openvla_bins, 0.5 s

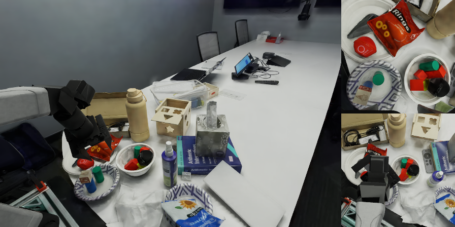R -229 129 572, 4 54 84, 86 -45 25, 66. Camera 558, -3 -85 -52

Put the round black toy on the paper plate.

168 121 150 104 100 69 227
